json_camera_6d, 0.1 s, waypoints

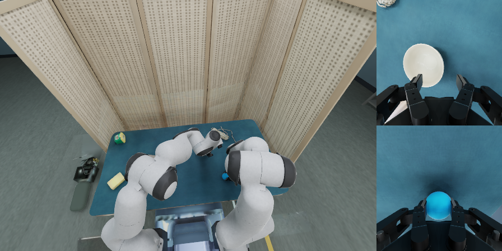R 283 377 1098, -45 63 63, 11 74 -66, 37. L 135 192 1138, -5 41 91, 38 85 -36, 62. Camera 1123, -3 -64 -77
{"right": {"position": [0.283, 0.377, 1.098], "rotation": [0.886, 0.228, 0.403, 0.112, 0.738, -0.665], "gripper": 0.037}, "left": {"position": [0.135, 0.192, 1.138], "rotation": [0.925, -0.322, 0.201, 0.376, 0.852, -0.364], "gripper": 0.062}}

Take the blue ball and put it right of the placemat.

{"right": {"position": [0.289, 0.369, 1.108], "rotation": [0.894, 0.221, 0.390, 0.092, 0.762, -0.641], "gripper": 0.000}, "left": {"position": [0.141, 0.207, 1.153], "rotation": [0.933, -0.294, 0.207, 0.354, 0.857, -0.374], "gripper": 0.062}}
